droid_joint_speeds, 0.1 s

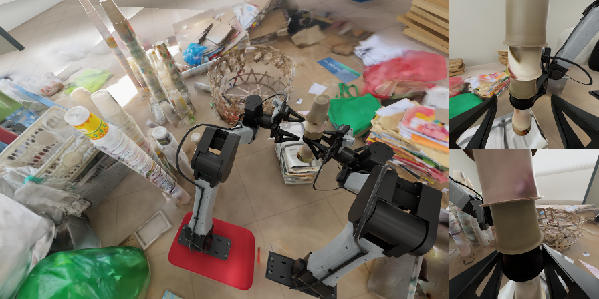R joints -18 120 55 64 -79 0, 447 -145 395, 50 87 0, 87 -50 -1, 57. L joints -11 131 84 49 86 -3, 452 -84 428, -11 -99 0, -99 11 1, 86. Camera 42 0 948, 44 26 -86, 29 -95 -14

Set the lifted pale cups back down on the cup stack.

[0.00, 0.00, 0.01, 0.00, 0.00, 0.00, 0.44, -0.04, 0.00, 0.01, 0.00, -0.04, 0.05, 0.11]
